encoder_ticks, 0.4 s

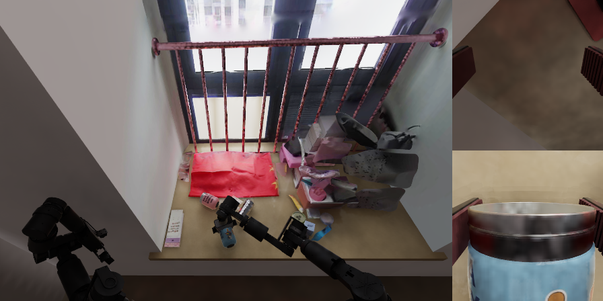R joints -28 103 64 -54 16 93 37, 478 54 44, 25 -1 -97, 32 -94 9, 79. L joints 34 24 -104 -114 -132 142 -48, 215 534 391, -7 -3 -100, -66 -75 7, 86. Camera -87 -1 1305, 70 3 -71, 1 -100 -3
1729,3217,2780,1431,2229,3106,2469,79,2434,2318,862,754,545,3665,1502,86

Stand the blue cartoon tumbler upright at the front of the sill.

1722,3161,2631,1199,2173,3290,2635,66,2434,2318,862,754,545,3665,1502,86
